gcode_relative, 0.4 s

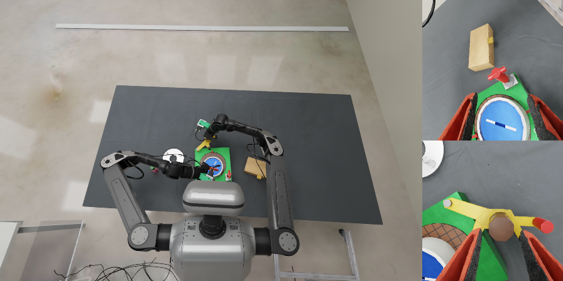R 533 38 170, 15 30 -94, 90 -44 0, 38. L 278 -1 239, 6 -77 -64, -83 31 -46, 50. Camera 78 5 1225, 37 1 -93, 3 -100 0

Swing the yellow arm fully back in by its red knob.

T1 G91 G1 X0.0 Y0.0 Z0.0 A0.0 B0.0 C0.0 S37.7
T2 G91 G1 X3.8 Y11.0 Z-14.8 A7.6 B14.9 C17.4 S50.3
